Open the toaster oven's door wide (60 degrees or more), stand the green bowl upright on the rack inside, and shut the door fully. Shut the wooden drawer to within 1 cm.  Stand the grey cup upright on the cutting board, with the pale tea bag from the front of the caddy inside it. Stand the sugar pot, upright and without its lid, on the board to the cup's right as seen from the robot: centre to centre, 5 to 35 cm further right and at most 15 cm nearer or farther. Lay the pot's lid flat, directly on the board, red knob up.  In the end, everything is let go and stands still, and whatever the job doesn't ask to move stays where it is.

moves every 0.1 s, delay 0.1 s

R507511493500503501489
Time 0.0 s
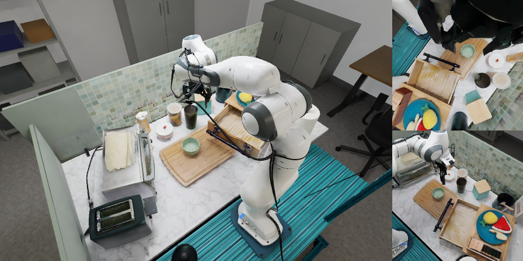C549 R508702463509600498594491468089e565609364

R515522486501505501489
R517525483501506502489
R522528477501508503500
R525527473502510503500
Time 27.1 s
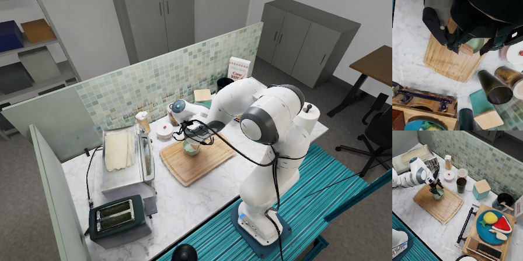C549 R506748452517593533592497461072e563609361

R508492498490476509500
R507493499491476509500
R506493499491476509500
R505493500491476509500
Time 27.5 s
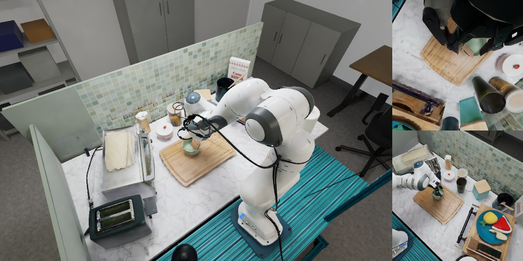C549 R507747452503597525599501485072e566608359

R504494499492476509500
R502494499492476510500
R499495499492476510500
R498495499492476510500
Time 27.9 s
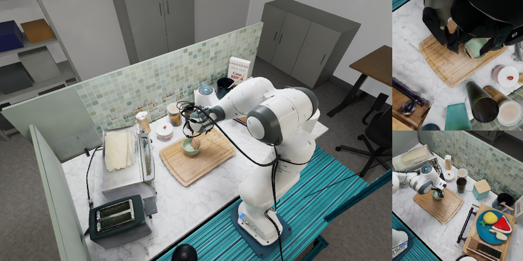C549 R509747452490598514599509508072e568608360

R497496499491476509500
R495497500490476509500
R493500502490476509500
R491503505490476510500
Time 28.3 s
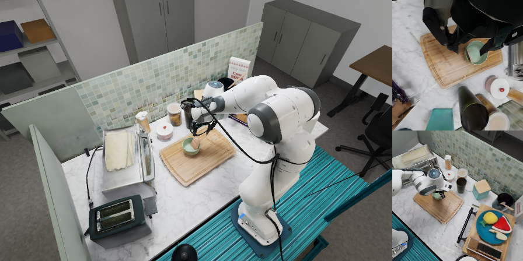C549 R510746450481598501594518530072e568609362

R491506506490476510500
R492506507490476510500
R493506508490477510500
R493504510492484508500
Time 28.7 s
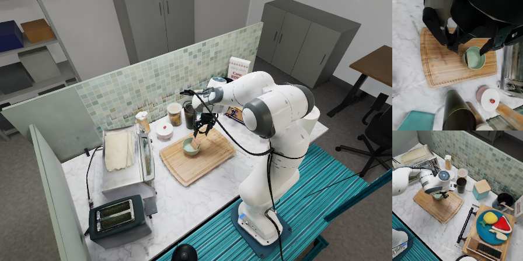C549 R510748449476596486583528549072e566610368

R493502510495491506500
R492500509498496505500
R492499506499498505500
R493497505499499505500
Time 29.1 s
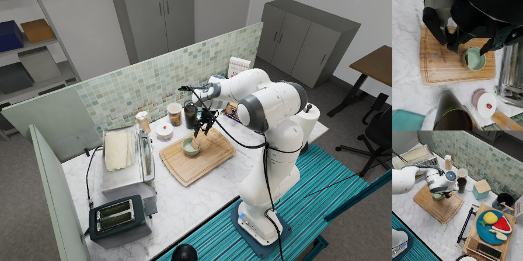C549 R510749450476595481579531554072e564612372

R493496504499499504500
R496497505499499503500
R498499504
R499501503
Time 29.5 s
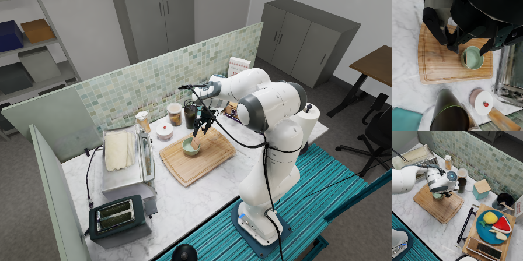C549 R508748451473594480577534554072e564612373

R499502501
hold
hold
hold
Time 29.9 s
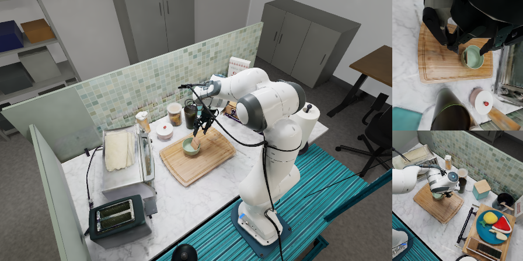C549 R508748451473594480577534554072e564613374

hold
hold
hold
hold
R500506498500502501460
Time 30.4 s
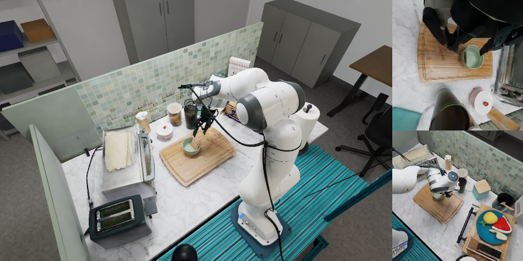C549 R508748451473594480577534555072e564613374

R498511497500502501460
R498515496500503501460
R499518496500502501473
R500519496501502500489
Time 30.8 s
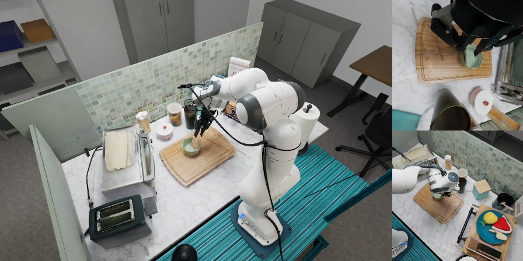C549 R507750451471593479577536552031e563613375

R501517497501501500495
R501516497
R500515497501501501500
R500513497
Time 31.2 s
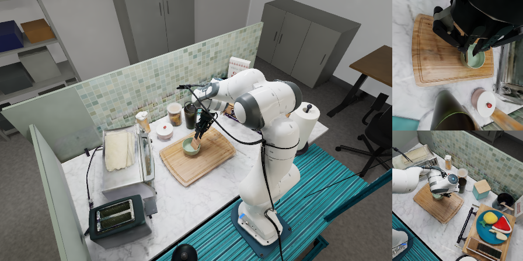C549 R506754450470593479578537551026e562614377

R502511498
R503508498
R503506499
R502505499
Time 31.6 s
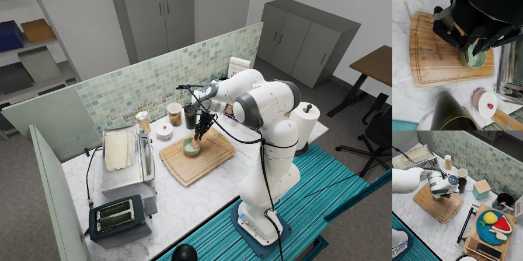C549 R506755450470593479578537550026e562615377

R502505499
R502504498
R502503498
R501500498
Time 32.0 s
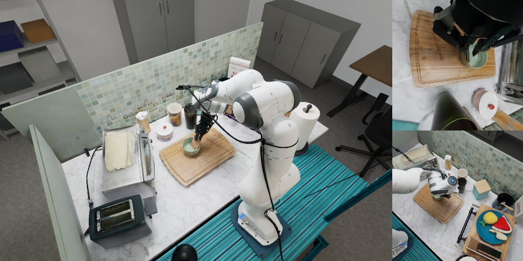C549 R507757450470593480578536551026e562615377

hold
R500498500
R500498500
R500498500
R500498500
R500498500
R500498500
R500498500
R500498499
R500498499
hold
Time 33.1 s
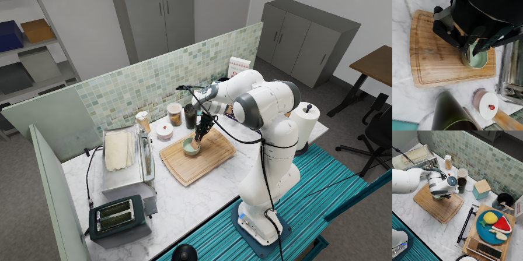C549 R507757450470593480578536551026e562614377

hold
hold
hold
hold
hold
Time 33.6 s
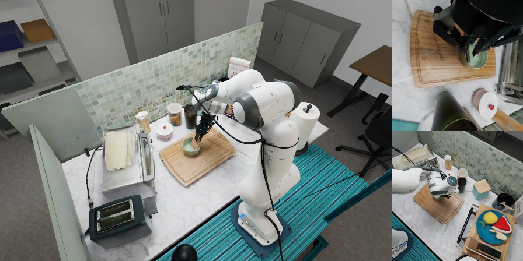C549 R507756450470593480578536551026e562614377

hold
hold
hold
R499500500500501500474
R500500500500501500474
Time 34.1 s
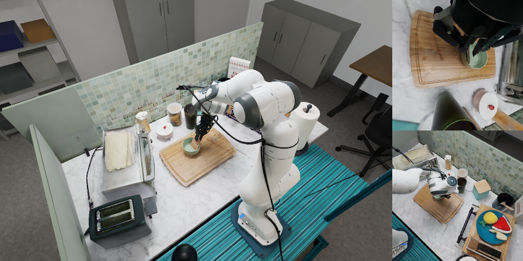C549 R507756449469593480578536551026e562614377

R500500500500500500475
R500500500500500500492
hold
hold
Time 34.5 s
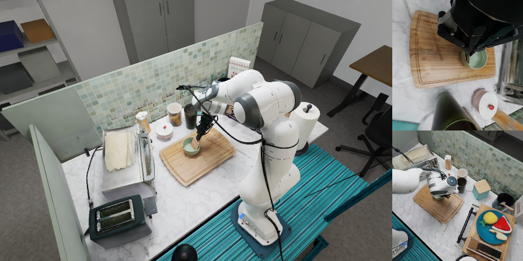C549 R507756449469593480578537551004e563614376

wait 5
R501485501
R502469502
R503451504500501498496
R504438507501502497496
R503435517503506491496
R502437524505509485496
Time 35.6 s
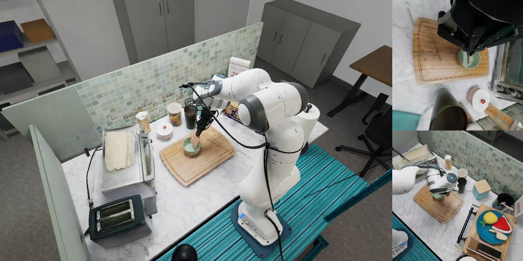C549 R506741450469593482578536550004e565611370

R499446531507512480496
R494454535508513478496
R491460541508514477496
R490464546508515477496
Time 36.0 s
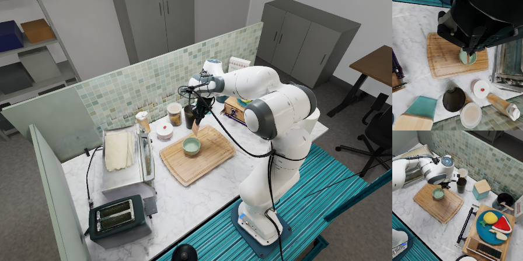C549 R505725458484598492589518543004e567610365

R490471552507513480496
R489479558506511483496
R489486561505510484496
R489495564504508487496
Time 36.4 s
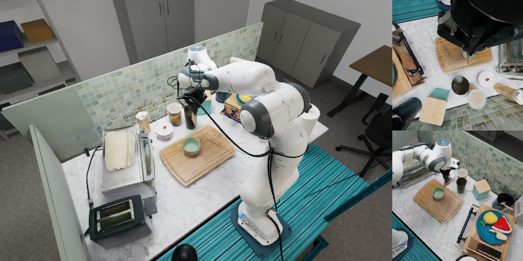C549 R502714468499600500594501534004e563612369

R488500565503506490496
R489504563502505492496
R493505553501504493496
R496505548501504494496
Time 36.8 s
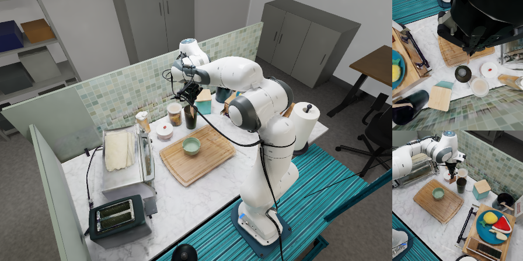C549 R498713481503600501595497531004e556617379

R497505542501503494496
R499504538501503495496
R500504535501502495496
R501505532501502495496
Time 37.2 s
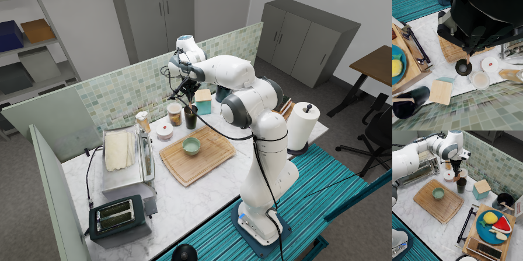C549 R496713488504600501595496530004e552621386

R502505529501502496496
R503506527501502496496
R503506526501502496496
R503506525501501496496
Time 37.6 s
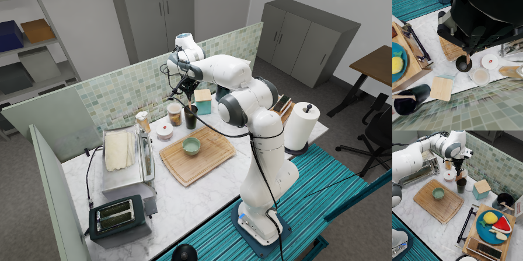C549 R495713492505600501596495529004e551624389

R503506524501501496496
R504506521501501496496
R505507518501501496496
R506507515501501496496
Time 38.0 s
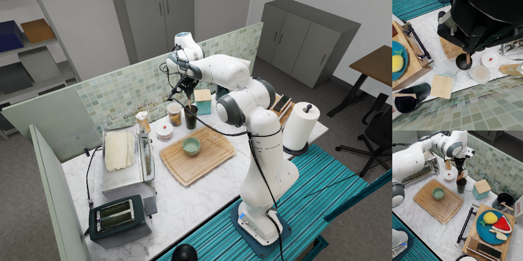C549 R494713495505600501596495529004e550626391

R506506514501501496496
R507506513501501496496
R507506513501501496496
R505505513501501497496
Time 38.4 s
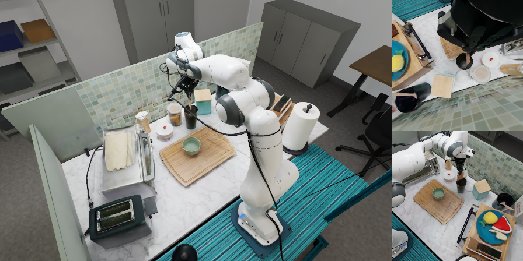C549 R495714496506600501595494529004e549627392

R502503510
R499500507
R498498503
R498497499
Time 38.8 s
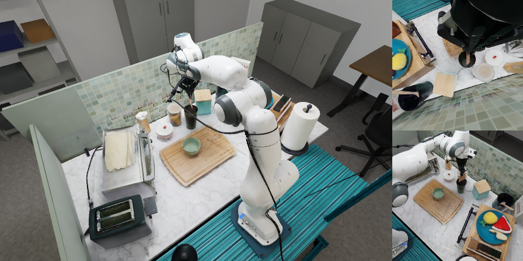C549 R496715499508600502595492529004e548629394

R499497497
R499499497
R500499497
R501499497
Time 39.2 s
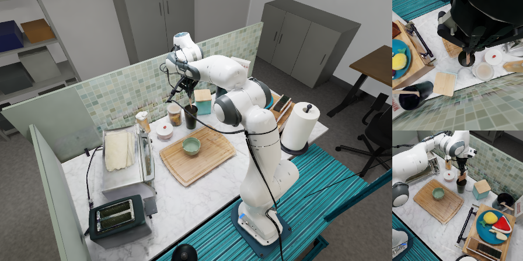C549 R495715499508600502596492528004e548629395

R502499497
R502499498
R502499497
R501499497
R501499497
R501500497
R501501498
R501501498
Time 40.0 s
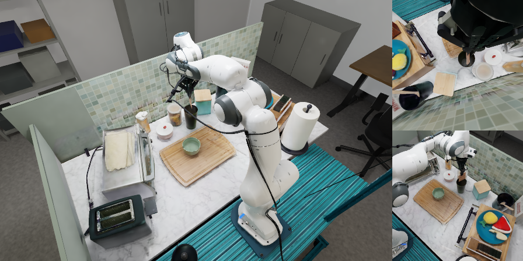C549 R495714499508600502596492528004e548629394

R501501499
hold
hold
hold
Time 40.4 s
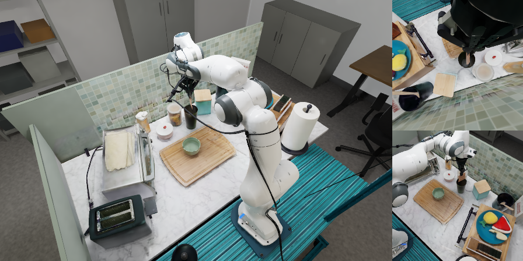C549 R495714498508600502596492528004e548629394

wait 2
R500513501
R500527501
R500540501
R501548501
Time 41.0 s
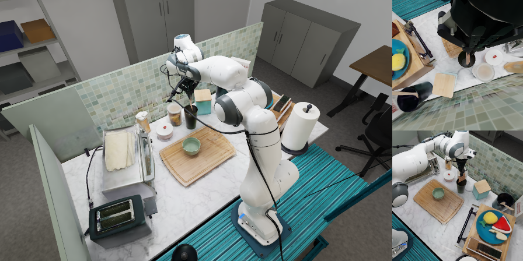C549 R495719498508600502596492528004e548629394

R501551501
R500552503
R500541504
R499540505
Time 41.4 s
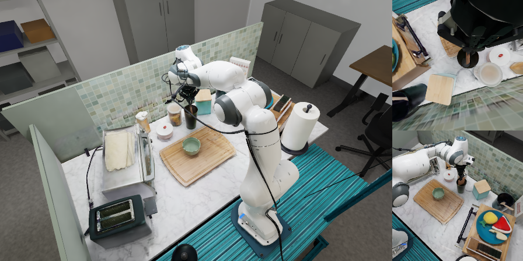C549 R496732497508600502595492529004e548630395

R499537506
R498536507
R498527507
R498524507
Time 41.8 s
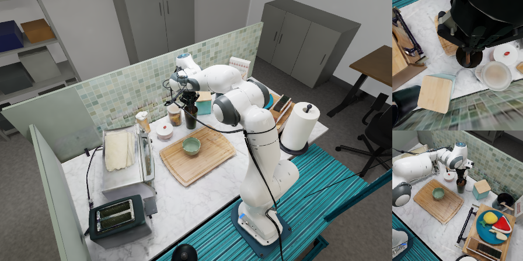C549 R496742497508600502595492529004e547631396

R499521507
R499520507
R499520507
R499518507
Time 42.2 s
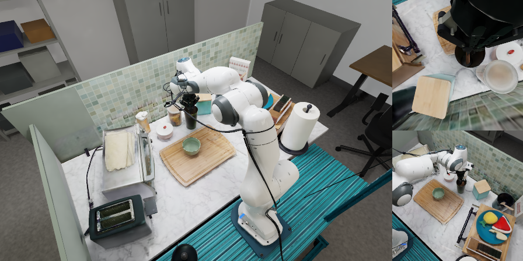C549 R496747497508600502595492529004e546633398

R499517507
R499516507
R499516507
R499514507
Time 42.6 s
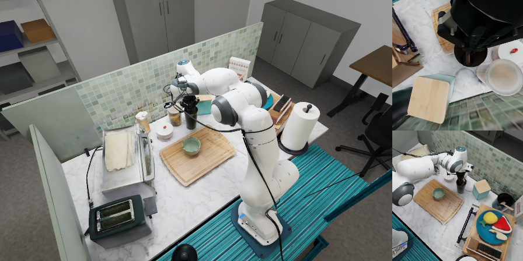C549 R496750497508600502595492529004e546634398

R499512507
R498509507
R498507507
R498506507
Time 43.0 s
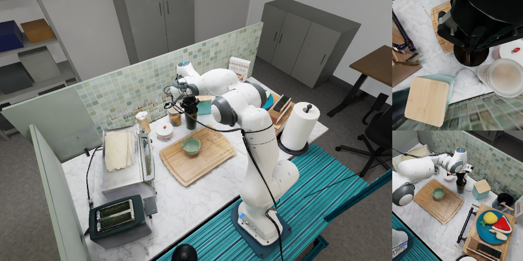C549 R496752497508600502595492529004e546635399

R499506507
R499506507
R499505507
R498504506
R498501505
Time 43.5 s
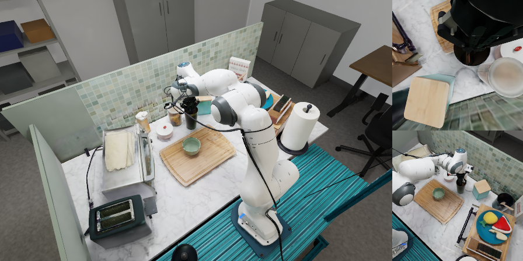C549 R496754497508600502596492528004e545635399

R498499504
R498498503
R499498501
hold
